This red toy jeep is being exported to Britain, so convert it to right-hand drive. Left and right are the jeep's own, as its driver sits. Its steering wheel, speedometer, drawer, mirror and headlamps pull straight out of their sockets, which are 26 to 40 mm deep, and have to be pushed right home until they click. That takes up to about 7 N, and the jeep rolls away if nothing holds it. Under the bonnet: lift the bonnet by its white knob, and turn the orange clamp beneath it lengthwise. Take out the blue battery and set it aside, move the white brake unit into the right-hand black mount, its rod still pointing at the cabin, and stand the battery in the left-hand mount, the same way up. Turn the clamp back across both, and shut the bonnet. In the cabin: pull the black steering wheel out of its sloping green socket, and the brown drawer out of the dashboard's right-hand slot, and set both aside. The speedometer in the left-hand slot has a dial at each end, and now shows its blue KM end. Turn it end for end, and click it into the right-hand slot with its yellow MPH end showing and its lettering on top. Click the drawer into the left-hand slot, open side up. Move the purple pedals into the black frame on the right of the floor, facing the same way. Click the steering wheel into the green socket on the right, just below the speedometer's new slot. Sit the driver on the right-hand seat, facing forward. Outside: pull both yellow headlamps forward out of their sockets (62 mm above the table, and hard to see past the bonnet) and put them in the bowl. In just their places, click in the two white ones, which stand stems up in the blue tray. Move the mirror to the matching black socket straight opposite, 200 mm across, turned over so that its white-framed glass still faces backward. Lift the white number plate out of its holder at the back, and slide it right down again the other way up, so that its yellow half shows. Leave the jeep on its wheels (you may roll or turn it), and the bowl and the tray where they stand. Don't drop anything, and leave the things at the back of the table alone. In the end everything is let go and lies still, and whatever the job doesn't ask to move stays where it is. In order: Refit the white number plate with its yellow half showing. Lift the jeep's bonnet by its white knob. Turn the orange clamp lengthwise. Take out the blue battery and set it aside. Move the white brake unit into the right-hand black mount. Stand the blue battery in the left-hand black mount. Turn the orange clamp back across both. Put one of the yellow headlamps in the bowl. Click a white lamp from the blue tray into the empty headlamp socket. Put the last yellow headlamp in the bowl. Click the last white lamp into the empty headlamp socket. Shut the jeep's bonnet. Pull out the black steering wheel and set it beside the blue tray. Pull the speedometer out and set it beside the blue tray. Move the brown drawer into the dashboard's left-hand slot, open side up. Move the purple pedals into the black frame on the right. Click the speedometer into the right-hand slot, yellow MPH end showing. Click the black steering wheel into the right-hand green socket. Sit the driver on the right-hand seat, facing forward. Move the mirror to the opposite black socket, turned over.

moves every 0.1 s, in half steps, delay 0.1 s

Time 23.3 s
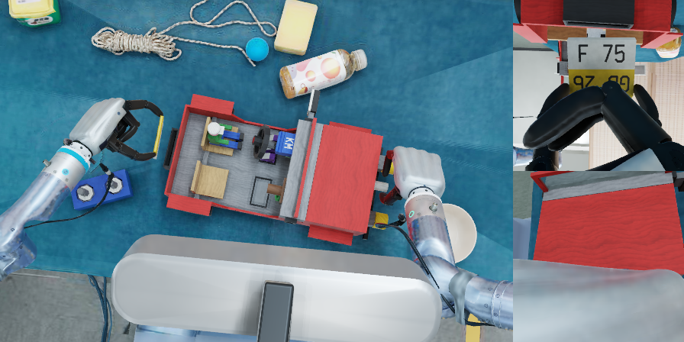C580 R558741285440580494518521596032e594640232 L453738306594530485515503599069e385681214

L514502495500506484490
L510510497499504490490
L508514497499502492490
L512510497501504492490
L510510497501504492490
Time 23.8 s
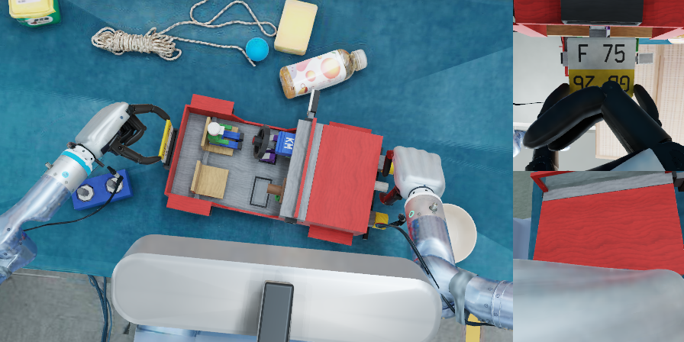C580 R558741285440580494518521596032e594640232 L455739305596522482518501598069e388687212

L506508497499502494490
L506504499
L504500500
hold
hold
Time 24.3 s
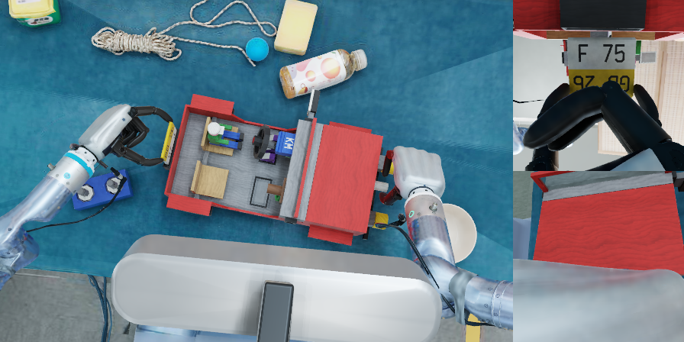C580 R558741285440580494518521596032e594640232 L456741304596519481519501598069e389690212

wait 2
L500502500500500496490
L496506500
L494512501500498496490
L496512500
L500512500
L500510500
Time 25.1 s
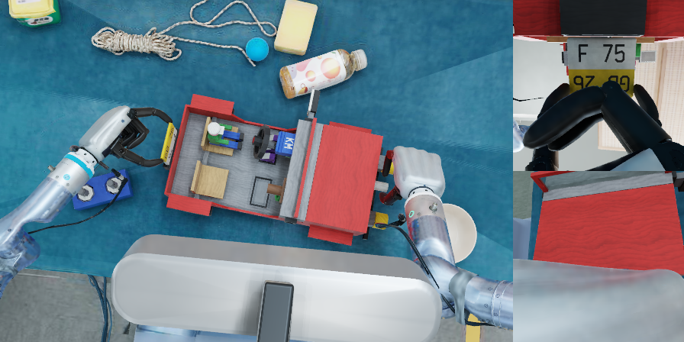C580 R558741285440580494518521596032e594640232 L456743304597516481519501598069e391692212

L500510500
L500510500
L500514500
L502516500
L502516500
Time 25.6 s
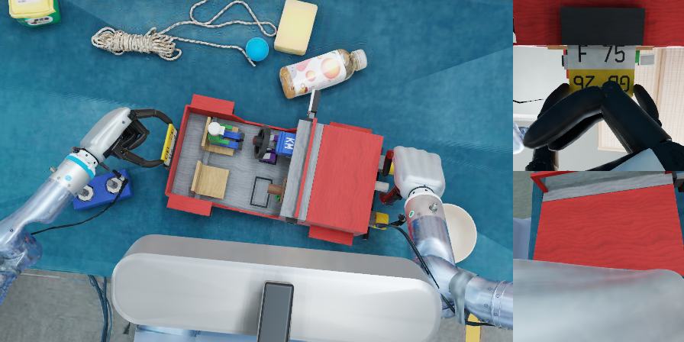C580 R558741285440580494518521596032e594640232 L455746304597516482518501598069e392694212

L502514500
L500512500
L500512500
L500514500
L502512500
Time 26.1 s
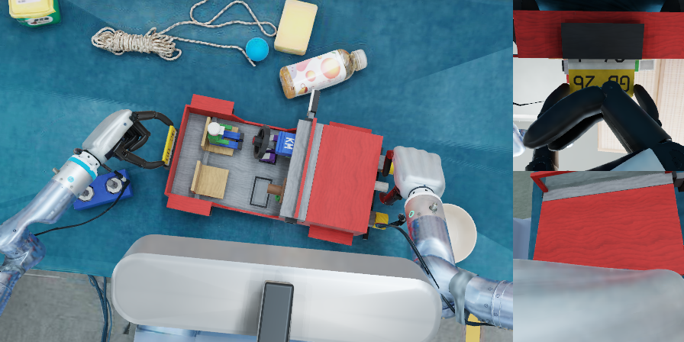C580 R558741285440580494518521596032e594640232 L455749304597516482518501598069e394695212

L502512500
L502514500
L502510500
L502506500
L498506500
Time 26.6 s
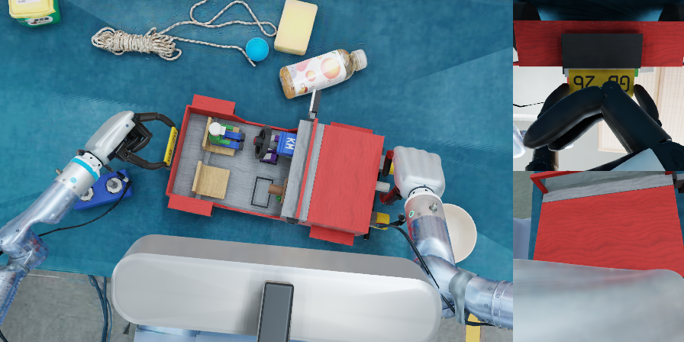C580 R558741285440580494518521596032e594640232 L456751304597515481519500598069e396697212

L498506500
L496506500
L496506500
L496506500
L496506500
L496506500
L500500500500500500490
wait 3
L500500500500500500530
L500500500500500500530
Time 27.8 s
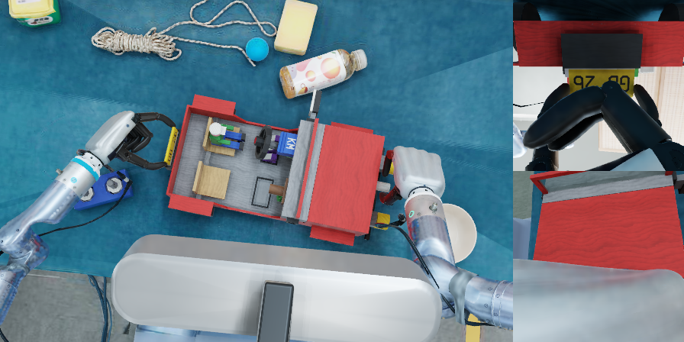C580 R558741285440580494518521596032e594640232 L456751304597515481519500598069e396697213

L500500500500500500523
L500500500500500500506
hold
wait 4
L502508498500500504500
L504516498503502510500
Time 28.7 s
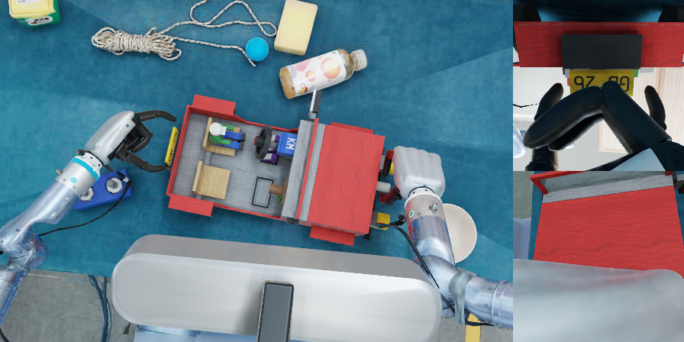C580 R558741285440580494518521596032e594640232 L456751304597517481519500598088e396697212

R502510500 L508522495503502512500
R502522498 L508522495503502512500
R501530494 L508526495501500508500
R501530494 L506528497501500506500
R502518496500502498467 L504518500500500502460
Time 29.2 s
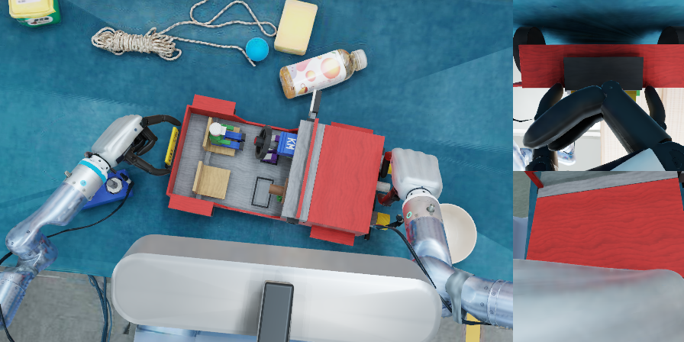C580 R558745285440580494517521596032e595643233 L457758303595526481520500598088e398699212

R502508496500500498467 L502504502500500500460
R502502498500500500488 L504498500500500500460
R502502498500500500488 L504498500500500500460
R500502498500500500488 L502498500500500498460
R500488498500500498490
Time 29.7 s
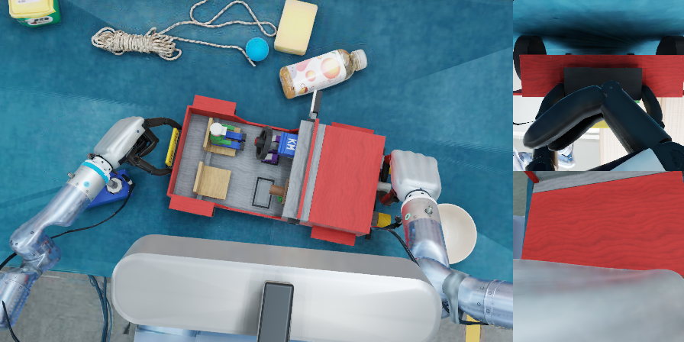C580 R559746285440580494518521596016e594644233 L457759304595526481520500598080e399700212

R502474498499500494490
R500462500499500492490
R496456502499500492490
R492450503499500492490
R488448503499500492490
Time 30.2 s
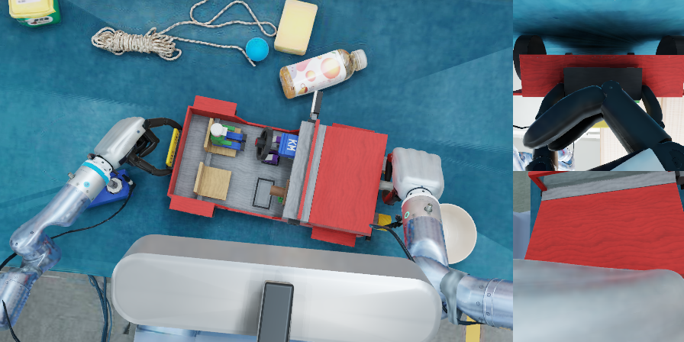C580 R559738284446584492519521596016e590636234 L458759303595526481520500598080e399700212

R482444506499500492490
R476442506499502490490
R469442509499502490490
R463444510499500490490
R455448512499500490490
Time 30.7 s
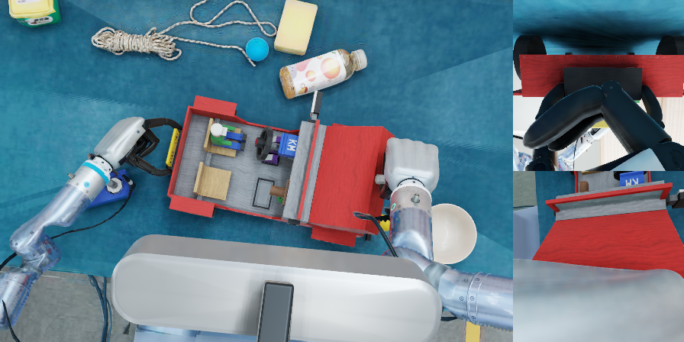C580 R554726285454588491521521595016e581626236 L458759303595526481520500598080e399700212

R449450513499500490490
R441456514499500490490
R437460512499500490490
R433468512499498490490
R431474512499498490490
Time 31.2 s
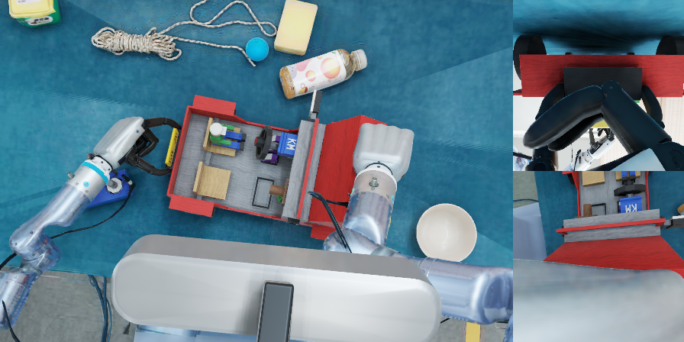C580 R541714288465593489525520595017e565620240 L457759304595526481520500598080e399700212

R431484512499498492490
R429490511497498492490
R431496511497498492490 L504498498
R436502508497498494490 L504498498
R454506502 L506498497
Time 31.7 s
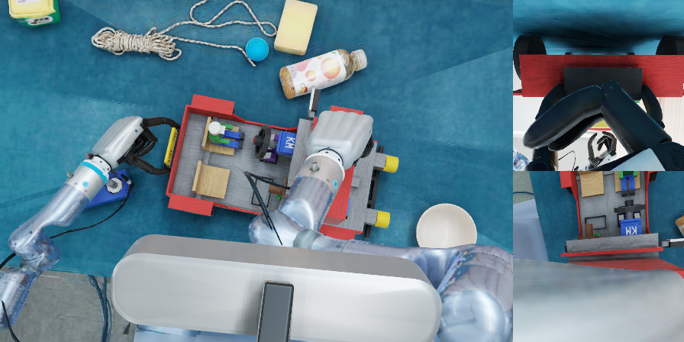C580 R527711292475596488527519594017e549623244 L457759304595526482519500598080e399700212

R464508501500498500490 L506498497
R468510501498500498490 L506498497
R470510499 L506498497
R478510498498500498490 L506498497
R482510498 L506498497
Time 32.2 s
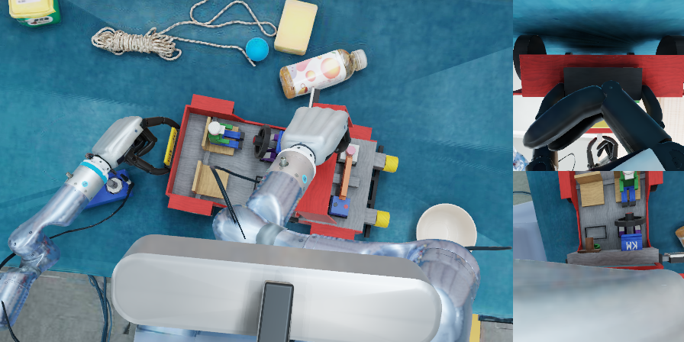C580 R521712293477596488527519594016e541626245 L457759304595526482519500598080e399700212

R482510498498498498490 L506498497
R484512498 L506498497
R484512498498500498490 L506498497
R486510497 L504500498
R492508497 L504500498
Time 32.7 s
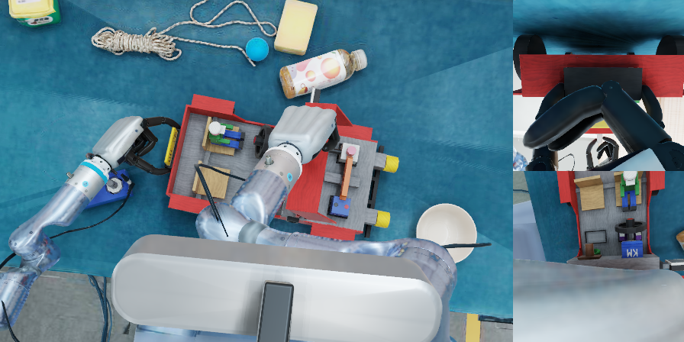C580 R517713294479597487527518595016e537628245 L457759304595526482519500598080e399700212

R497506494 L504500498
R497506494
R498506496
R498506496
R498506496
R498506496
R498506496
R500506496498500500523
R500506496498500500523
R500504496498500500516
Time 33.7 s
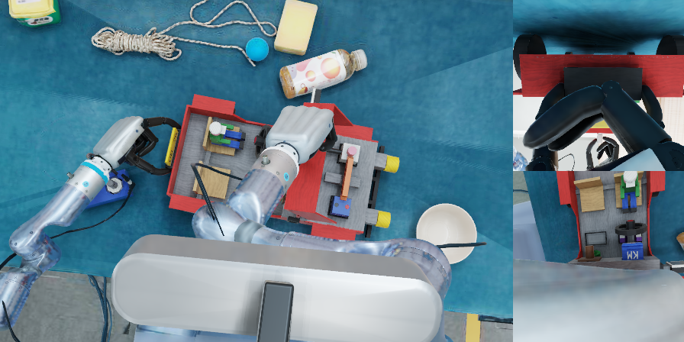C580 R517714293478597486527520594027e536628245 L457759304595525481519500598080e399700212

R502500500500500498505
hold
hold
hold
R495476507 L500502502
R487452513
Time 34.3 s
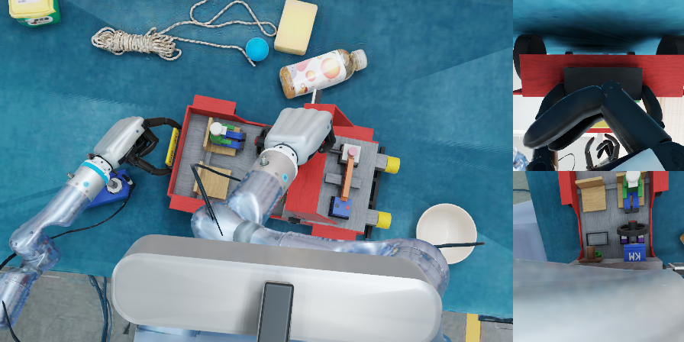C580 R517713293480597485527520594029e537627245 L457759304595525481520500598080e399700212

R506448522514498503500
R532458523524496504500
R561472524530494503500
R571480526534494503500
R549490513520496500500
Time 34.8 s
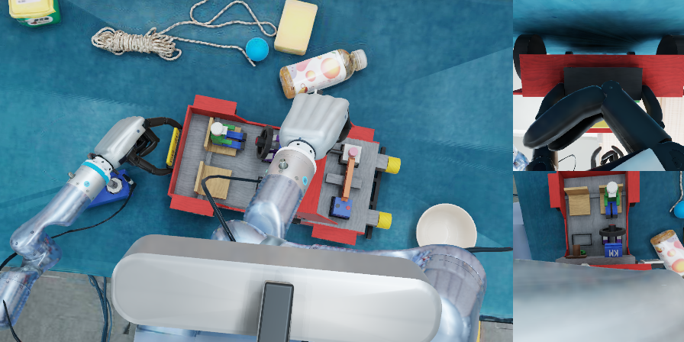C580 R524703299476597505523501597029e545623243 L458759304595525481520500598080e399700212

R547496514518494502476
R560500518527492506476
R560502515520496502489
R556508515518494504500
R562516516521490510500
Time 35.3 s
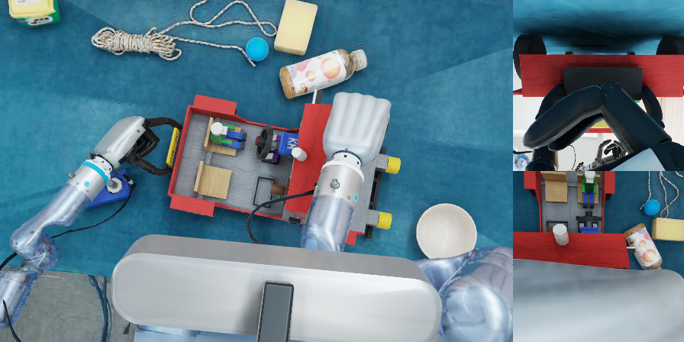C580 R536704302470593521518484597008e557624244 L458759304595525481520500598080e399700212

R569520512519490506500
R561526506517488508500
R558538503515486513500
R558542499513488511500
R532550481507488511500
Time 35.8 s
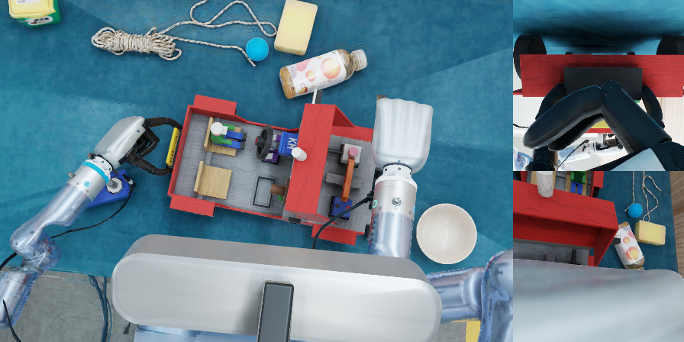C580 R550710304460586531512471595008e571632244 L458759304595525481520500598080e399700212

R509558465501486512500
R500562458499484512500
R492556457497486510500
R484556453495488509500
R478554454495490509500
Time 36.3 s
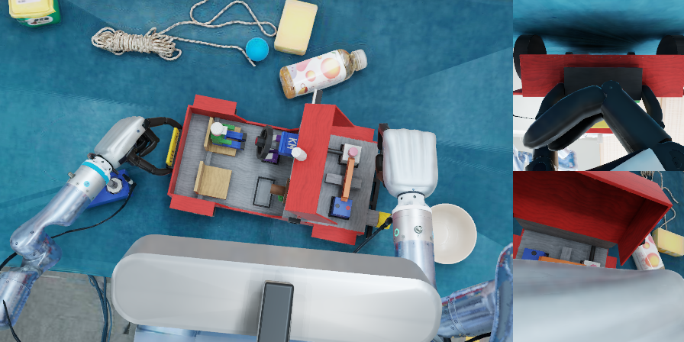C580 R552724296448581526503472596008e581646243 L458759304595526481520500598080e399700212

R480554454493490509500
R480552454493488509500
R482552454495488509500
R485556463497492506500
R490560475496494504500
